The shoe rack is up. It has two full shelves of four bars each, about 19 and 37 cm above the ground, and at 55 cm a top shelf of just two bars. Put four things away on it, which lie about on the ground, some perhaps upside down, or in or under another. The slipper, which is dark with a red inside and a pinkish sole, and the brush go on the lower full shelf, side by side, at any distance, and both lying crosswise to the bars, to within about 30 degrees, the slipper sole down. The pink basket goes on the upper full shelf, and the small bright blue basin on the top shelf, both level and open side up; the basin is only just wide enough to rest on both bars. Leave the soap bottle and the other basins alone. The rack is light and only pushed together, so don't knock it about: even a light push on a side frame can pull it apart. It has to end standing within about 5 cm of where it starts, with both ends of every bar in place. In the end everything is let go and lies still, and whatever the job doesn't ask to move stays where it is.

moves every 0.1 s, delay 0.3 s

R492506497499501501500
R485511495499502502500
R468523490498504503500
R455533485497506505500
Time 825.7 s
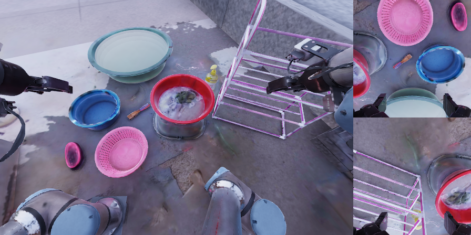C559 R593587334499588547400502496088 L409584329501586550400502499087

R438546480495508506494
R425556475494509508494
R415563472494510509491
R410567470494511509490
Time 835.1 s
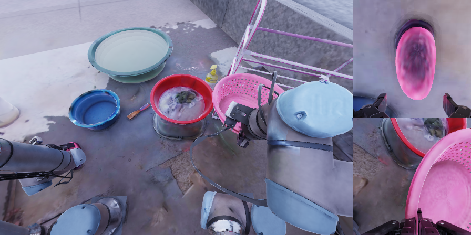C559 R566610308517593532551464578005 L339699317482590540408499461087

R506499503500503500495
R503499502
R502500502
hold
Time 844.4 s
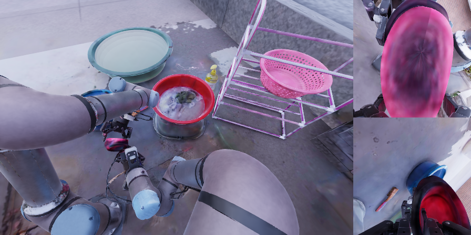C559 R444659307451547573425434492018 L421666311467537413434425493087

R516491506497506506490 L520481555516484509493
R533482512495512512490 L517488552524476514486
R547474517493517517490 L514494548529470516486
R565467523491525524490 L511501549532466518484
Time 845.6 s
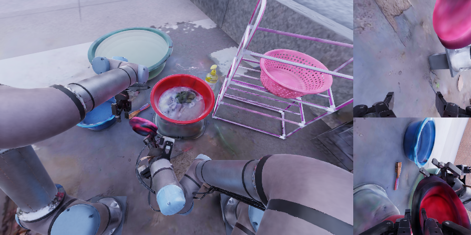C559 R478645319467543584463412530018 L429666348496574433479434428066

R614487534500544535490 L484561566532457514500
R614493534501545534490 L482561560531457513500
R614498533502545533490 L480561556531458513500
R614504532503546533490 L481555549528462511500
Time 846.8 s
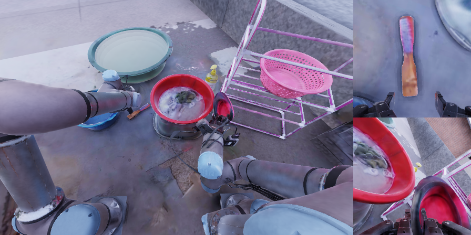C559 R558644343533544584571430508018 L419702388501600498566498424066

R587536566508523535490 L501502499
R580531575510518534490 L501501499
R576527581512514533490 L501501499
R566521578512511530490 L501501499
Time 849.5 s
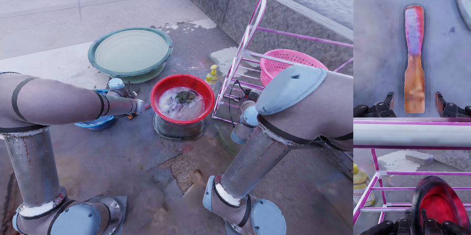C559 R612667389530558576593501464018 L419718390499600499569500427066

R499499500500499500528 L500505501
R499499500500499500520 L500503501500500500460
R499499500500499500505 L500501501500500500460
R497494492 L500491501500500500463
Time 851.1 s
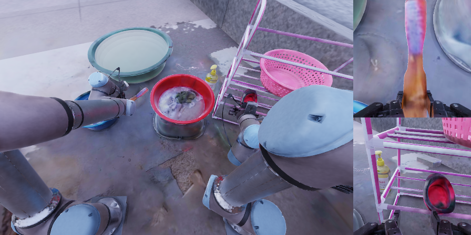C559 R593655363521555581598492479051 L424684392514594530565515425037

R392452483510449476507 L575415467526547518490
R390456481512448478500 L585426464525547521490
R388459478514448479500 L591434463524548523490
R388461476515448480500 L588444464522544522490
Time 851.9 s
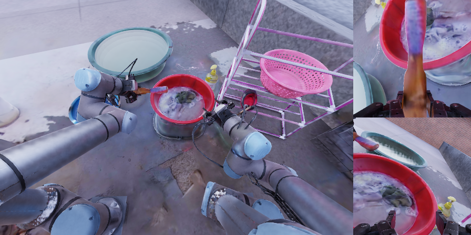C559 R543633354470545584573454551066 L455641380530579554498557418037

R440481484507472489500 L522488490505510506490
R460487489505482493500 L511493494503505503490
R476491493503489496500 L505496497501503501490
R487495496502494498500 L502498498
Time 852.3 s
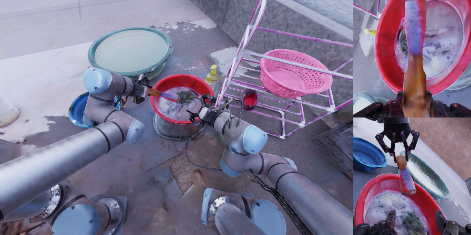C559 R520626349447543573543439567066 L470634374533576556473564428037

R493497497501497499500
R496498498
R498499499
L499498500
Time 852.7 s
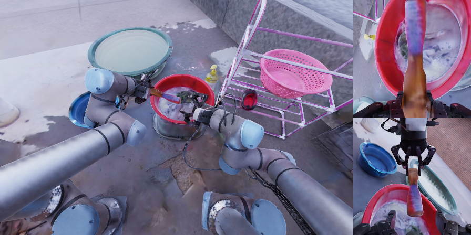C559 R513623347440543568532436569066 L472633373533576556469565430037

L499498500
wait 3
R495502504
R490505509500501499500
R482511518
R476516527499502498500
R473518530
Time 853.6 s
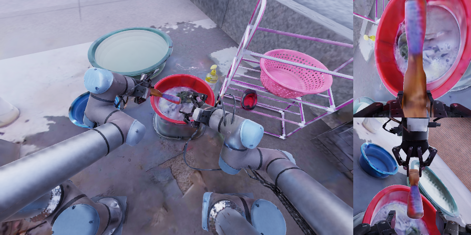C559 R512623347440543567531435570066 L472632373534576555469565430037

R473519531
R476518527
R480515523
R486511516500501500460
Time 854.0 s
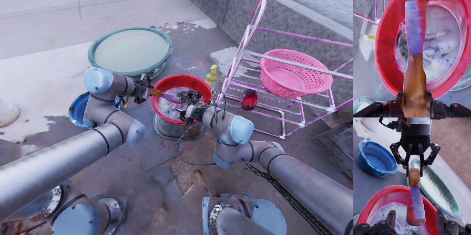C559 R507626352441544567531435570066 L472632373534576555469565430037

R491508511500501500460
R495505507500501500460
R497503504
R499502502500500500460
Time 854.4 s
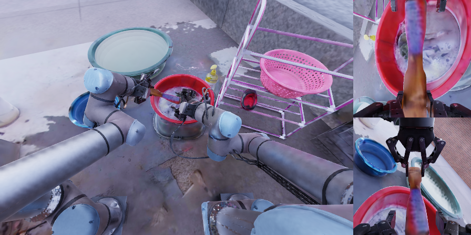C559 R502630358441545568531435570066 L472632373534576555469565430037

R499501501500500500463
R499501500500500500464 L501500500500500500529
R499501500500500500464 L501499499500500500529
R499500500500500500464 L501499499500500500529
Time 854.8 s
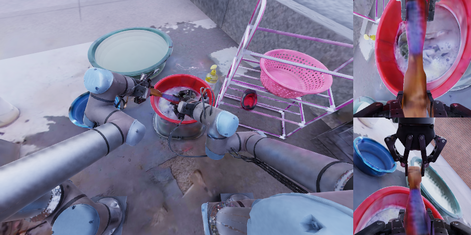C559 R501631359442545568531435569036 L471632373534576556469565430037

L501499499500500500529
L501499499500500500528
L500500500500500500513
L497493495
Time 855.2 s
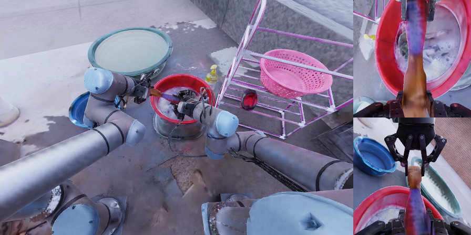C559 R501631359442545568531435569036 L472632373534576556469565430045

L494486489
L486472478
L480460469500499500500
R510500496500505500490 L457466462495489498493
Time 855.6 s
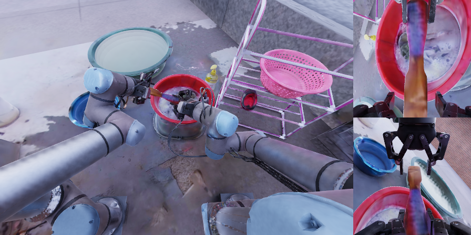C559 R501631359442545568531435569036 L472631373534576556469565430066

R520500492500509500490 L437474459490480496493
R540499484499519500490 L418498463485472496488
R558499478499528500490 L405518469481467496488
R579500470498539501490 L401539477480467498490
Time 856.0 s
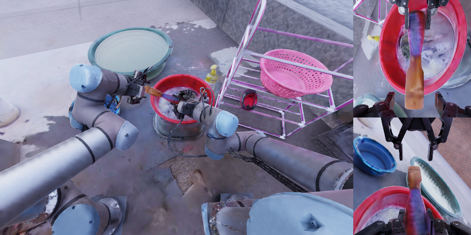C559 R501631359443545569532435569036 L467623366533576556471564429066

R595501464498547501490 L400554484480468500493
R607503460497553502490 L402565490480471502495
R614505458497556503490 L405573494481474504500
R617510457497557504490 L408579497481476505500
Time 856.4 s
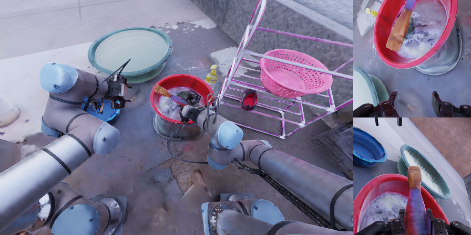C559 R514631354458546578546436562036 L445625359522583552493554416055

R618514457497558505490 L410582498482477505500
R619520459497558507490 L411584499482478505500
R619525461497558508490 L411584499483478505500
R619531467498558511490 L413584499484479504500
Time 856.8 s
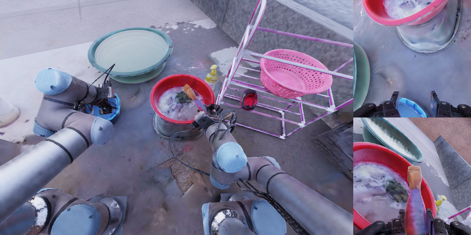C559 R540632345496548588570439537036 L423641358508591541511540409052

R619534472499557513490 L414583500486479504500
R619536484503554518490 L422576499488481503500
R619537494507551522490 L429570499490483502500
R616535511513544526490 L443557498492486501500
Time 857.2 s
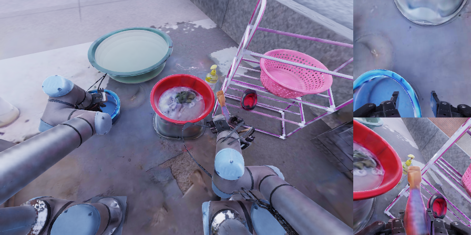C559 R569638337534551579584445500036 L402661358498596529527528408052

R613533526518538529490 L455545498494489500500
R607535541521526528490 L470531498496493500500
R603537553522515526490 L482519499498496500500
R597542560520502521490 L490511499
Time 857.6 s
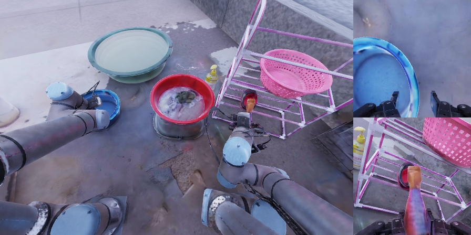C559 R597646335555556562584461461036 L384678358493598519540521410052

R593546564518491516490 L495506499
R582546561515484510490 L497504499
R573545557513479505490 L498503499
R557538545510480502490 L499502499
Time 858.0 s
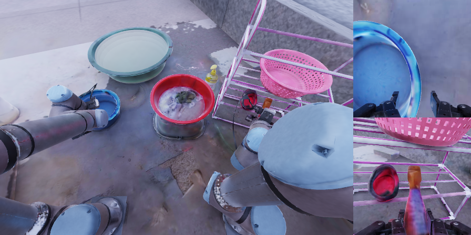C559 R622655348552558563582488444036 L379683358492598517544519412052

R544531535508483500490
R528521523505488500490
R517513513503492500490
R509507507502496500490
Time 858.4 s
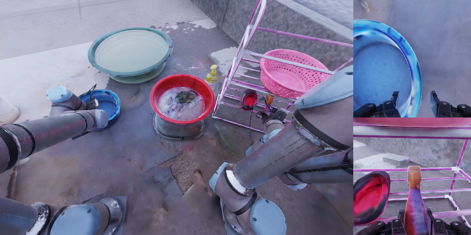C559 R640666362538553576590499456036 L379684358492598517544519412052

R504503503
R502501501
hold
hold
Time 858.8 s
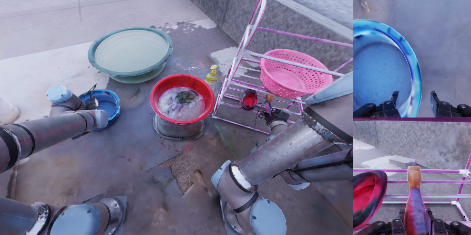C559 R645670366532550580593500463036 L379684358492598517544519412052

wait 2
R501503504 L499507503
R501506507499499500490 L498514505
R502510511 L497528509
R501512514 L496540513
R502513514498500500490 L495545513
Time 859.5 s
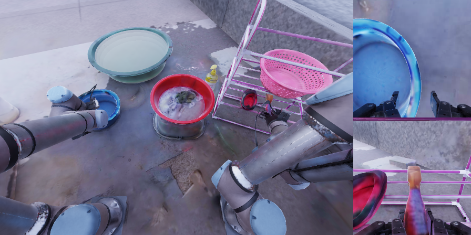C559 R645670366531550581593500464036 L378685357492598516544518412052

R502513514 L495547513
R501510510 L496541510
R500507507 L497535509
R500504504499500500522 L498524506500500500460
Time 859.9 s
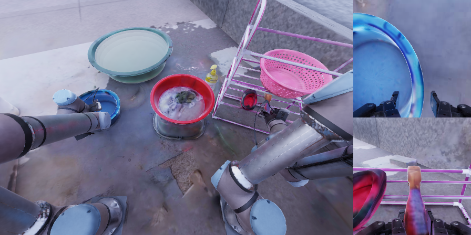C559 R646673369531550581593500464036 L378693360492598516544518412052

R499502501499500500522 L499516505500500500460
R499501500499500500522 L499508503501500500460
R499501500500500500522 L499504503
R499500500500500500517 L499501502501500500460
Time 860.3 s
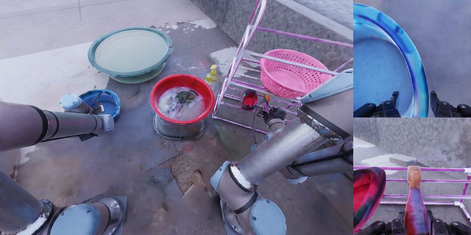C559 R646674371531551580593500464036 L377702361492598516544518412052

L500500502500500500471
R496495492 L500500501500500500486
R493490484 L500500501500500500488
R487484468 L500500501500500500492
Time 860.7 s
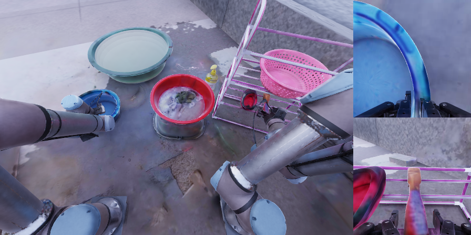C559 R646674371531551580593499464058 L377704362492598517544519412013

R482479455 L500500501500500500494
R465478443496493495500 L500490501500500500494
R449479435493486491500 L500481501500500500494
R434480449488476485500 L500461499500498499494
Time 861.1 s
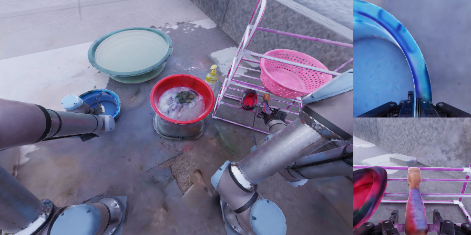C559 R645673368531551580593500464058 L377704362492598516544518412006

R423482465484467480500 L500442498501497499494
R419481483482460476500 L502427482500487498494
R418481494481456474500 L504416466499478498494
R419479501482453473495 L516410456498474497494
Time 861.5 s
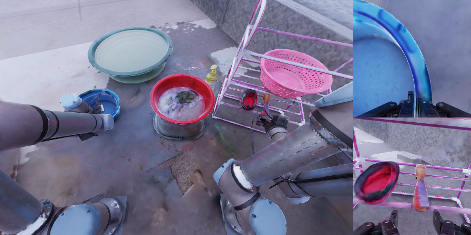C559 R634668354526554580596491474058 L377700361492598516544517412006

R421477505483451473495 L528408450498474497494
R425474507484450473494 L545407458499483497494
R428472508486449473490 L557408468500493498494
R431469509488448474500 L568410482502504499494
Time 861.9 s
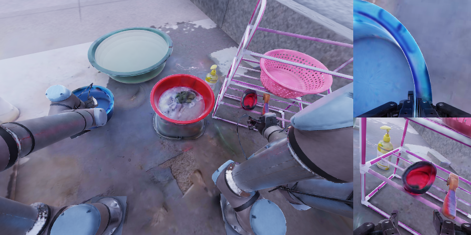C559 R615663352511562578595470511058 L378682355492599513557516419006

R433467509489447475500 L576412493503513500494
R436465510490446476500 L582415504504521500494
R438463511491446477500 L585417510504526500494
R440459510492445477500 L590422513504531501494
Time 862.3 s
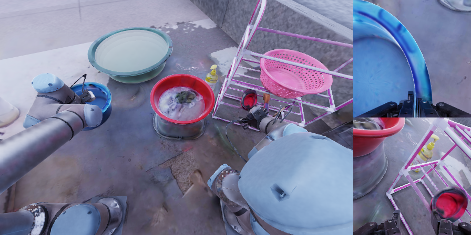C559 R598657354494571570572455552050 L390660347493599512564514424006

R441456509493445478500 L594426514504534501494
R443450506493445478500 L599433512504537501494
R444445504493445478500 L603439511504539501494
R446438501493445478500 L608448507504542501494
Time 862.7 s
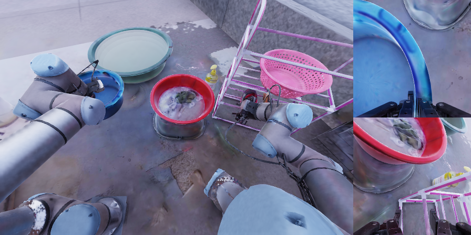C559 R584648357480579558532449580048 L411641349495599516547516413006

R447433499493445478500 L611455504503544501494
R448426496492445478500 L615463500502545501494
R449421494492446478500 L616470497501546502494
R453421492492450479500 L617479494501547502494
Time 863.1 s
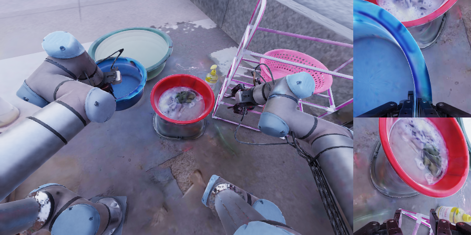C559 R570635359472586542484453587048 L435626352500598519517519403006

R458422490493454481500 L617485492500547502494
R466434490494463485500 L608491490500544502494
R474446491496471488500 L599495489500540502494
R482463493497481492500 L579497490500532501494
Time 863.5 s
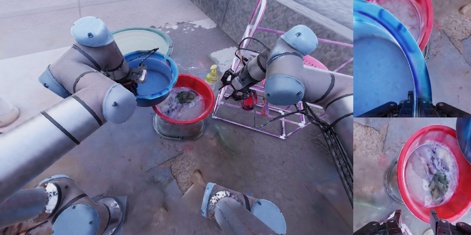C559 R559617358474594524440465572048 L462619352506598519480520404006

R489478495498488495500 L563499492500525501494
R494488496499493497500 L542499494500516501494
R497494497499497498500 L526499497500510500494
R498497498 L514499498500505500494
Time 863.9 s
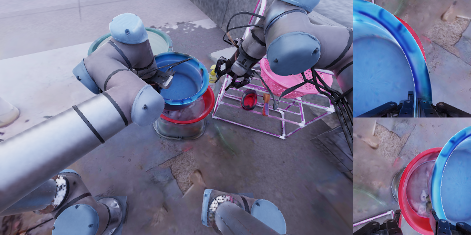C559 R552604357479597514420475555048 L486618349510598516449519416006

R499499499 L508498499
L504498500
L503498500
L502498500
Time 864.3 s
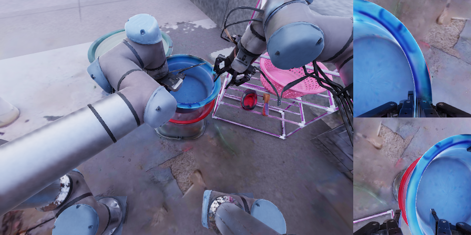C559 R551601356480597512418477552048 L493618348511598515440518422006

L502498500
L501498500
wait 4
R499507500500500500506
R498514501500500501506
R495529503500500501509
R493542505499500501509
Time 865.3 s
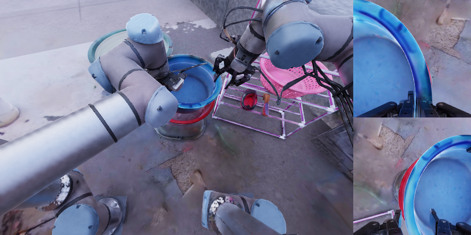C559 R551601356481597512417478552048 L494618348511598514440518422006

R491547506
R491548506
R492542505
R493536504
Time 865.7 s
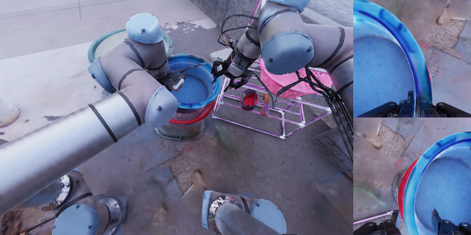C559 R550607357481597512418477552055 L494618348511598515440518422006

R495526502500500500460
R496518501500499500460
R498511501500500500460
R499506500
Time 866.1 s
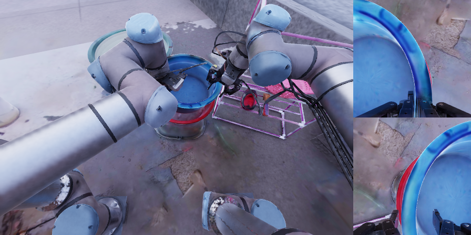C559 R548617358480597511418477552057 L494617348512598515440519422006

R500504500500500500460
R500502500500500500472
R500502500500500500483
R500501500500500500483
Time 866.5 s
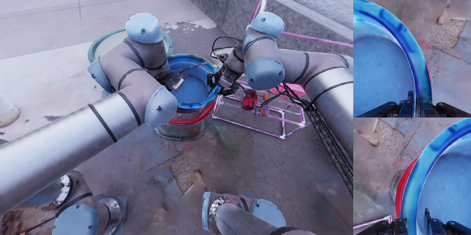C559 R547620358480597511417477552022 L494617348512598515440519422006

R500501500500500500494 L500500500500500500540
R500501500500500500494 L500499500500500500540
R500501500500500500494 L500499500500500500540
L500499500500500500540
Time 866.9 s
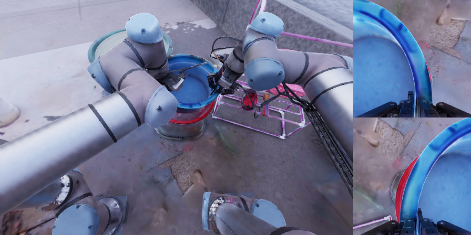C559 R547620358480597511417477552006 L494617348512598515440519422006

L500500500500500500540
L500500499500500500529
L499492498500500500513
L498484497500500500511
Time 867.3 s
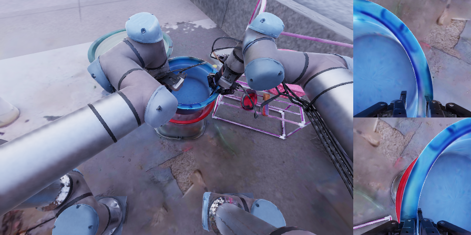C559 R547621358480597511417478552006 L494617348512598515440519423036

L495467495500500500508
L494453493
R503493494 L483438497498495495500
R507486487 L472428501497490490500
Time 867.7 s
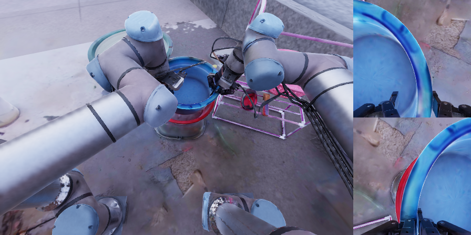C559 R547621358480597511417478552006 L494615348512598515440519423056

R514472473501501500494 L455428512496487493500
R521459461501502500494 L441432522496486497500
R529444448501504500494 L437444526498487502500
R536433437501505500494 L436455528500488506500
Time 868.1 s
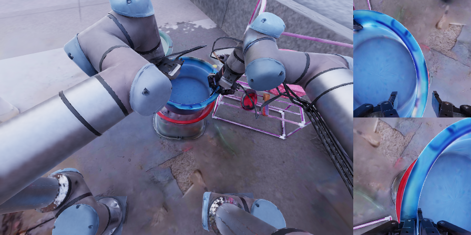C559 R548620357480597511417477552006 L491602347514598514443520421057

R541424430501507500494 L446469524502490506500
R544419425502508500494 L456478520503491506500
R547417424502510499494 L470487514502494504500
R549416424502511499494 L481493509502496503500
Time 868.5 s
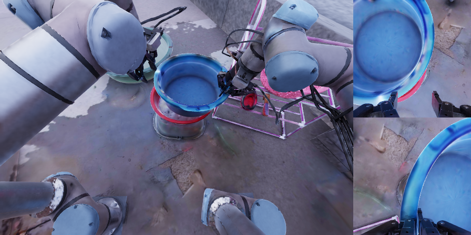C559 R554608346480597512419477554006 L477587353513598514452519414057

R552416425502514499494 L490497505
R555417427502516499494 L495499503
R560418432503521498494 L497500501
R565419436504525497494 L498500501
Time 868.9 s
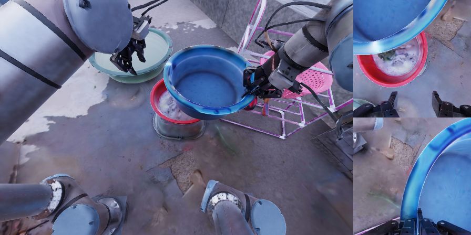C559 R566588328482597515423476560006 L469583357509598517456519412057

R575425451505534496494
R584431464505541496494
R593442488504547497494
R600452507503550499494
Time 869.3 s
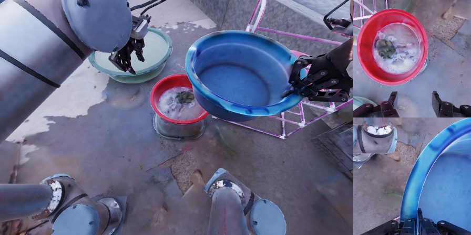C559 R581568312486597520434476571006 L468583357508598517456519412057

R600467533501546503494
R597479553499542506494
R589493571498534508494
R581504585496527510494
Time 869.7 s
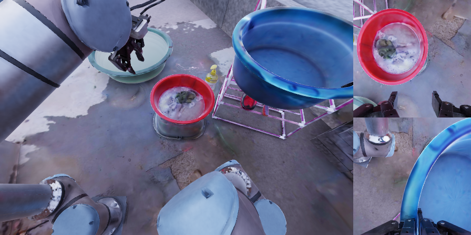C559 R602553308497596526463474589006 L468582357508598517457519412057

R573514593496521509494
R567520599496518507494
R557523594497514503494
R549525588498512499494
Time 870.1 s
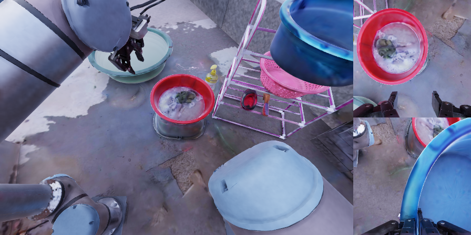C559 R625550323499597526493474596006 L468583357508598517457519412057

R537522571499509497494
R528519557499507496494
R518513538499504497494
R511507523500503497494
